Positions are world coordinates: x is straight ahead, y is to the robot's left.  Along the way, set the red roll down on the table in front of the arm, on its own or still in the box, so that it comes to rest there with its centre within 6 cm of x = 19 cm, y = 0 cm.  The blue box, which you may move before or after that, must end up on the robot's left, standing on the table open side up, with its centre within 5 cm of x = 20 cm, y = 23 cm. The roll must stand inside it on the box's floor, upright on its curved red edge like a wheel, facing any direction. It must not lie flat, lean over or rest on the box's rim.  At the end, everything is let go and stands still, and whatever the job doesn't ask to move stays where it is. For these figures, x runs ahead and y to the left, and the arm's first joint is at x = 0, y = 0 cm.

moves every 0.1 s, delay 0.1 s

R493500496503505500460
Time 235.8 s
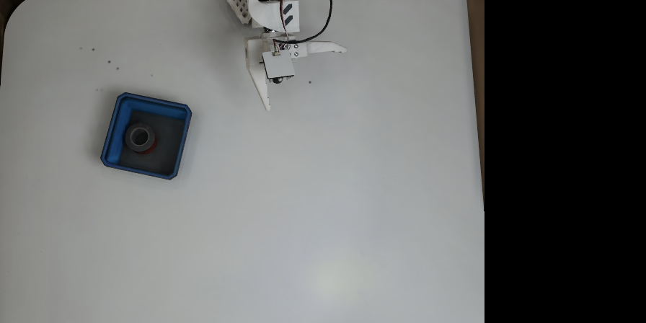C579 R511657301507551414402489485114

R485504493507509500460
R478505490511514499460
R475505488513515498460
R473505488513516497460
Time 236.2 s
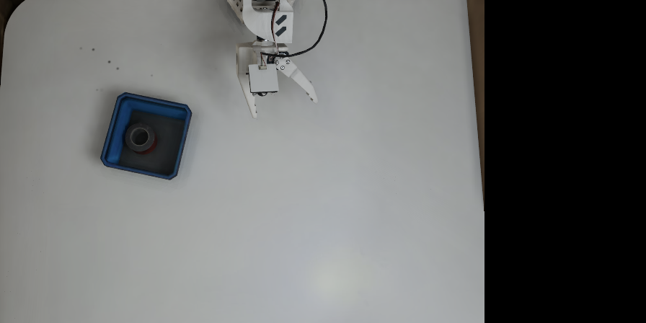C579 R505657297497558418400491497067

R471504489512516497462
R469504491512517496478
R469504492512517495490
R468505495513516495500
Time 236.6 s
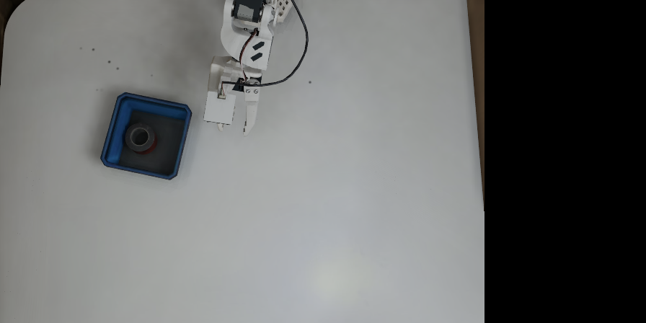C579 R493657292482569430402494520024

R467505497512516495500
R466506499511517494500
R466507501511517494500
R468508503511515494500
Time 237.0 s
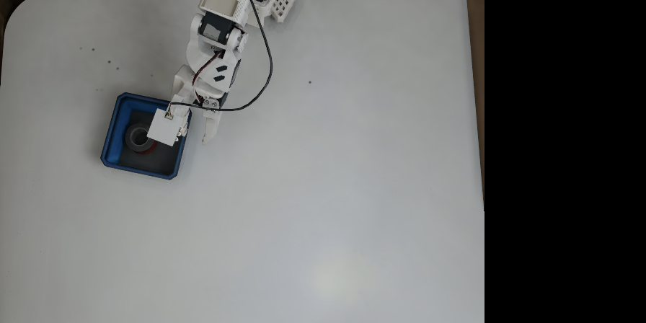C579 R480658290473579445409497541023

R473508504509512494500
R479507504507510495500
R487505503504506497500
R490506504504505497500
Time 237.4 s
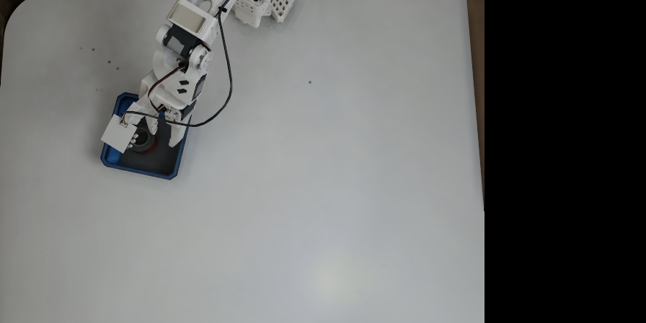C579 R470660291470585457416498554023

R490507505505505496500
R490507505505505497500
R492506504504504497500
R493507505504504497500
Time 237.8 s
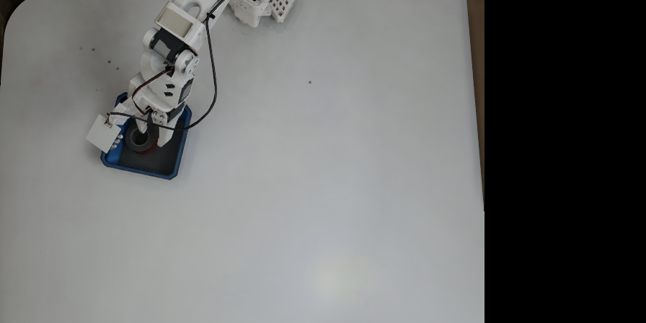C579 R466661291470587461419499559023

R493507505504504497500
R494506504503503497500
R498504503503502498500
R501502502
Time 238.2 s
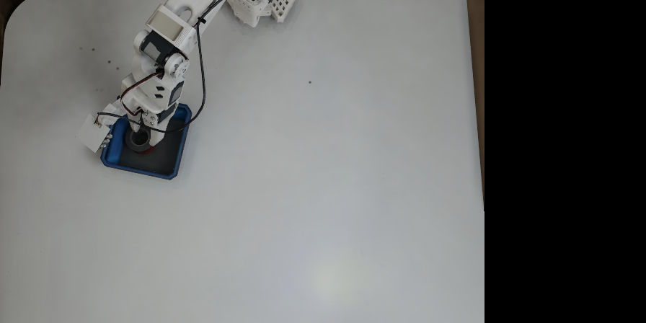C579 R463661292470588464422499562023

R501503502
R501503502
R501504503
R501504503
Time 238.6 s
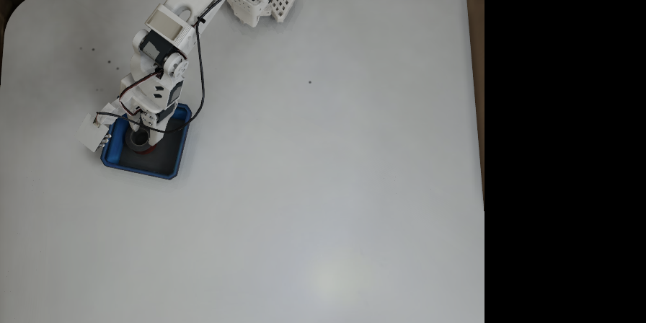C579 R463661292470588464422499563023

R501504502
R501504502
R501504502
R501504503
R501504502
R501504502
R501504503
R501504503
R501504502
R499517504503500498500
R498530505504501497500
R500536504506500496500
R500534502505500496500
R499530500504500497500
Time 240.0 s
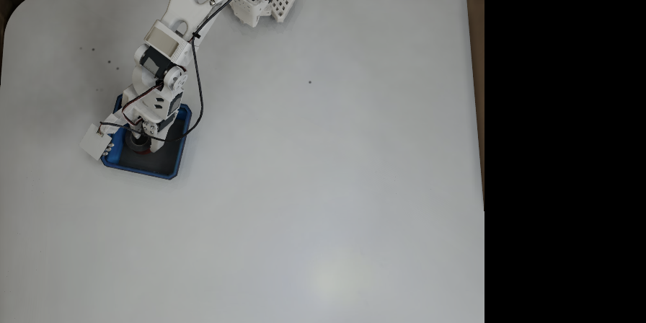C579 R462669291471589465422499563023

R497527499503500498500
R499516500503500498500
R500505501
R500501502501500499478
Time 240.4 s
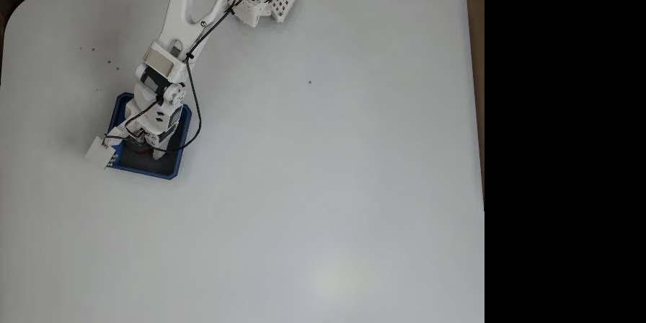C579 R461677290472590467422499563023

R501503503501500499478
R501503503502500499488
R502503503502500499490
R501503503502500499490
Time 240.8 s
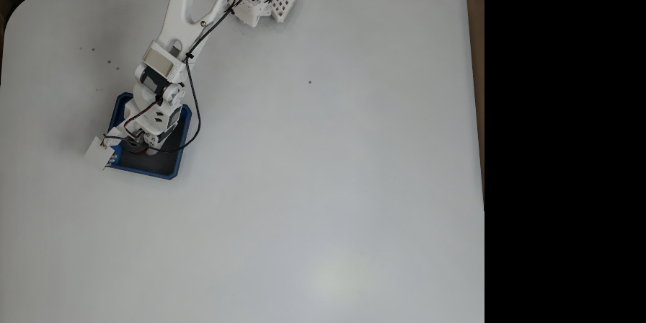C579 R461677290472590467422499563011

R501504503502500499490
R502492504
R503479505
R503461505
R503451505
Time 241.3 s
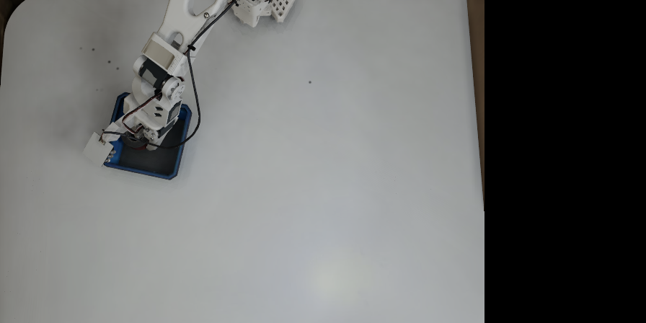C579 R463671291474592469422499563011

R501469502
R500494501
R500505502
R500504502
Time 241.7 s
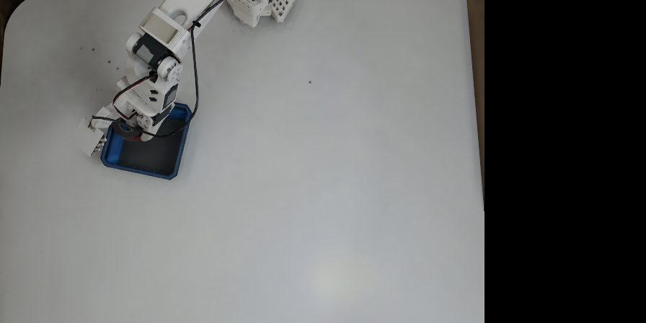C579 R463660291472590467422499563011

R501503502
R501503503
R501504503
R500504503
R501504502
R501503502
R500504503
R501504503
R501504502
R500503502
R501503502
R515504496502495498490
R528504491503490497490
R523503493502491498490
R524501495501491499490
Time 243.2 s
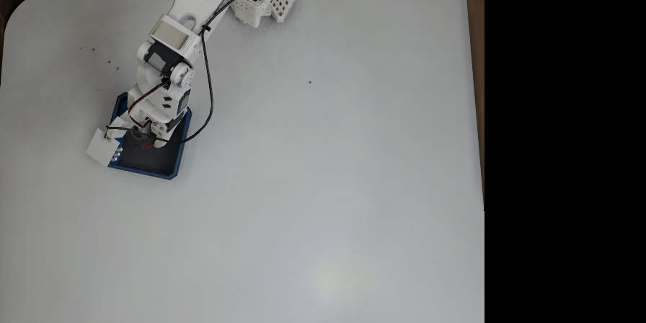C579 R468661288476591466418500557011

R532502496502489498490
R538502493502487497490
R536502497503488497490
R538502499502487498490
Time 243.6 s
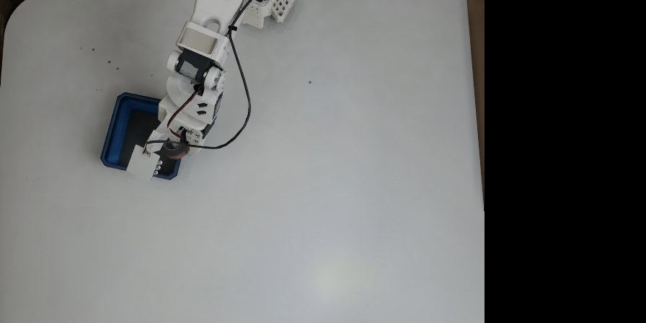C579 R481661285483591463410501544011

R538503501502487498490
R537508504503487498490
R535511505503487499490
R535514507503487499490
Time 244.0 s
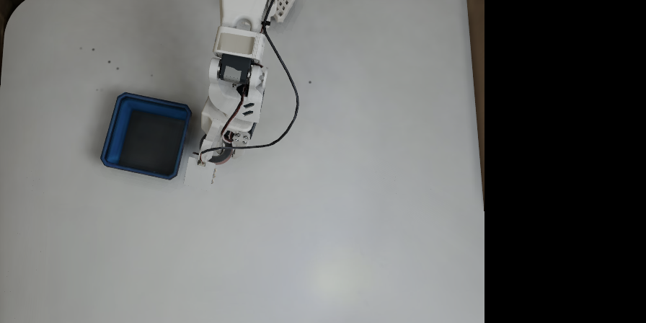C579 R496662285493592462404503527011

R520508505502492499490
R518512508502493500490
R524519510502490499490
R528521512504489499490
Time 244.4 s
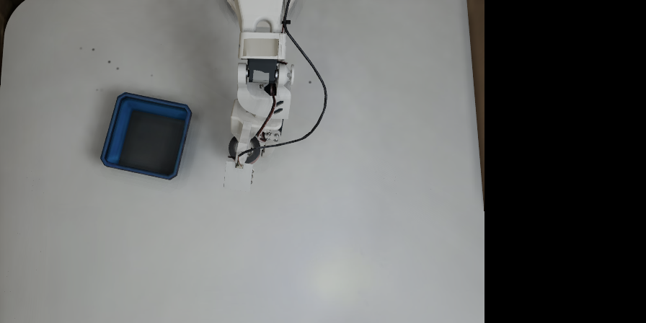C579 R506666286499592462401505514011

R519522510504492500490
R513525509503494500490
R504526509504498500490
R499524506504500501490
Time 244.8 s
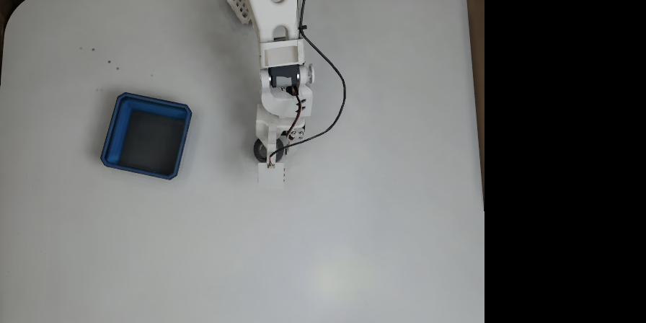C579 R514674288504592461400506504011

R498515505504501501490
R499506505504500500490
R499504505503500501514
R499504504503500500511
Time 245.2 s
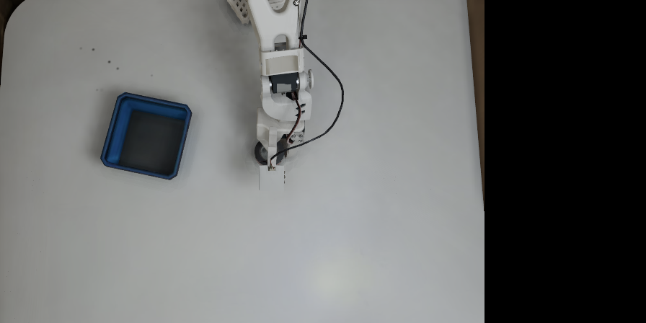C579 R514677288504592461400506504012

R498503504503500500509
R498504505
R499504505
R500504505
R499504504
R495495507503502500500
R492486510503503500500
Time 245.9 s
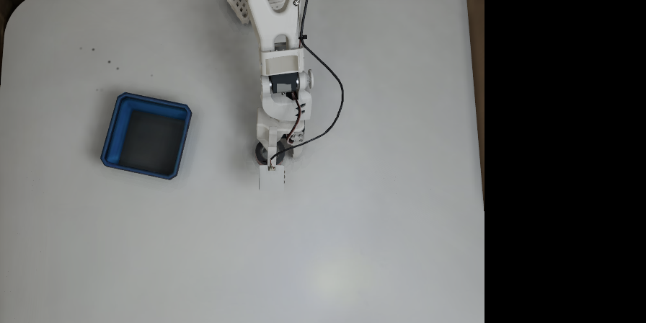C579 R514677289503593462400505504021

R494472508
R496463507
R499477502
R501496500
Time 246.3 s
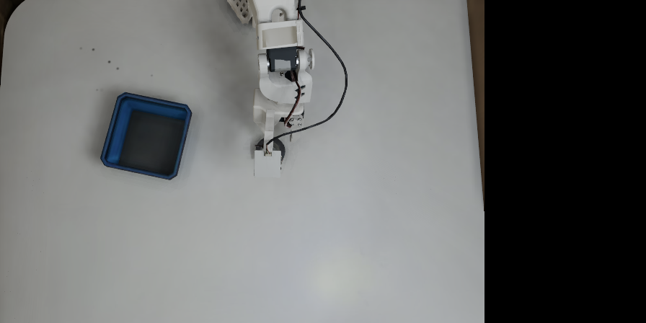C579 R513666292503594465400505507021

R500505502
R500504503
R499504503
R499503503
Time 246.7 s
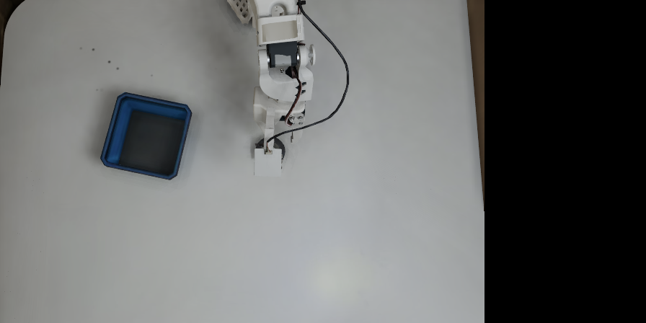C579 R513665291503593462400506506021

R499503502
R499503503
R499503503
R499504503
R499504503
R499503503
R499503503
R499503503
R499504503
R488498500502501502506
R476491498501503504506
R467490498501505505505
R464492498500505505500
R465493498500505505500
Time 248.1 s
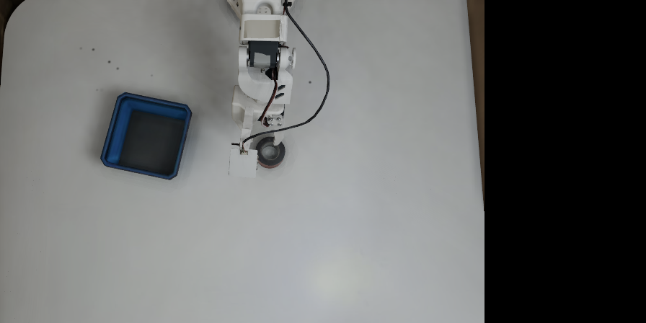C579 R503662290497593463401501512027

R465498502501505505500
R465503505502504505500
R469506507503504504500
R478504505502503503500
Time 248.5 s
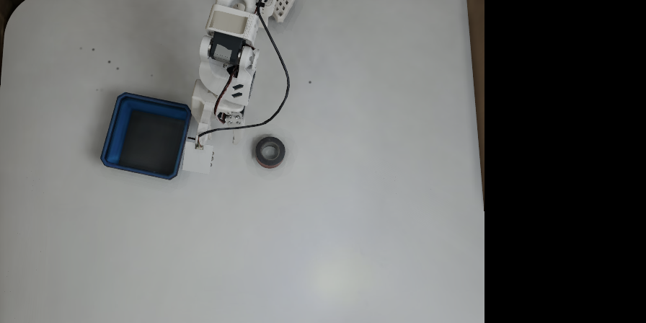C579 R489660291487592462402494519027

R483505505502502502500
R485507506502502502500
R486508506503501502500
R489508506503501501500
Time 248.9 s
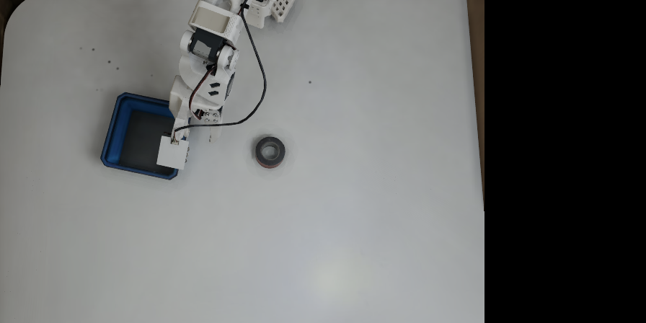C579 R482660291481590461403490522027

R491507506503501500500
R493507506503501500500
R493507506503501500500
R493508506504501500500
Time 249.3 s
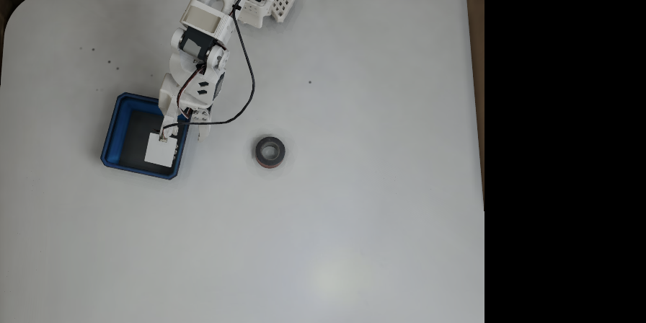C579 R478661292478589461404488524027

R496507505504500500500
R500505503503499499500
R502503502503499499500
R502503503503499499500
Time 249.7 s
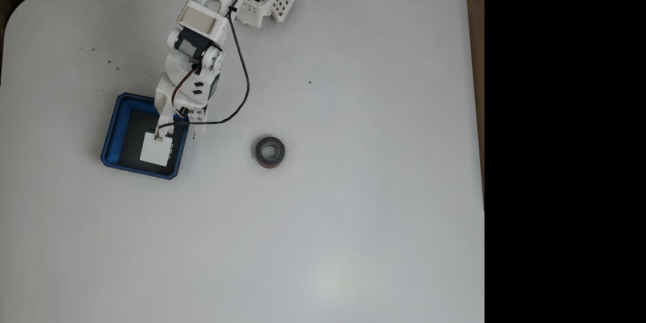C579 R477662293478590462404487525027

R501504503503499499500
R501504503503499499500
R501504503503499499500
R501504503503499499500
R501504503503499499500
R501504503503499499500
R501505504503499499500
R501504503
R500504503
R501504503
R501504503
R501504503
R500512502504500498500
R499520501505500498500
R499525500505499498500
R498524499505499498500
R498524499504500498500
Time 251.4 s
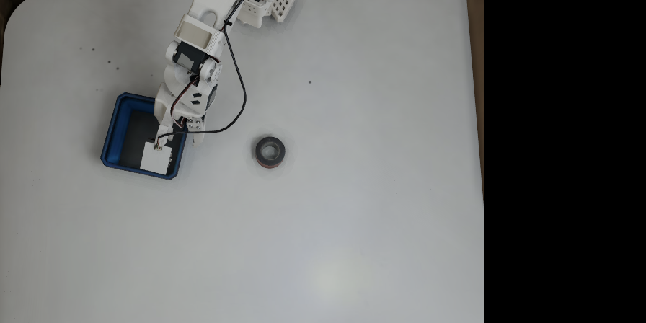C579 R476667291479591464404487524027

R498522499503500499500
R500512501503499499500
R501505503503499499500
R501502502502500499473
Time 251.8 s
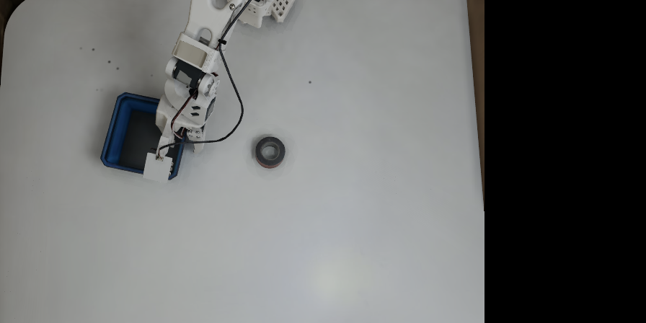C579 R475673290480592466404488524027

R501503503502500499473
R501503503502499499484
R500503502
R501503503
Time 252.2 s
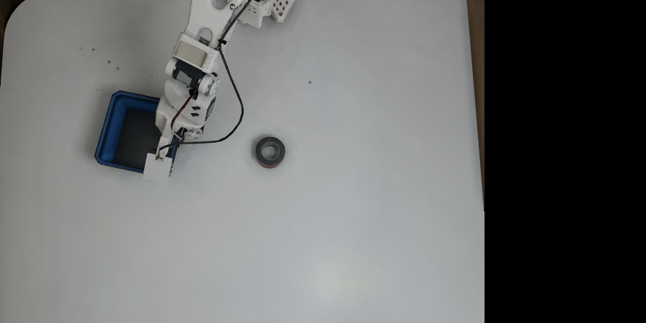C579 R475673290480592465404488524003

R501503503
R502494504502497500498
R502486505503495501498
R502473505502491503498
R501462503501489504498
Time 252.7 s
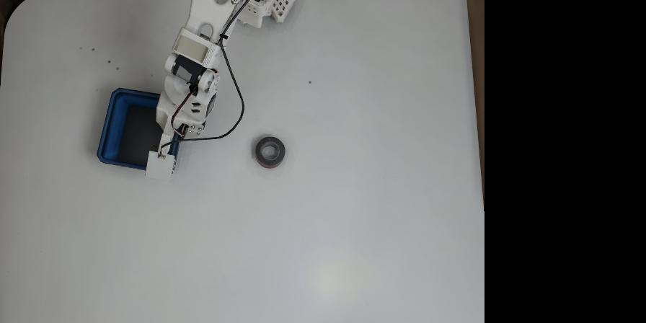C579 R476670292481593469403487519003

R500474500499493504498
R499494499499498502499
R500502501
R500502502
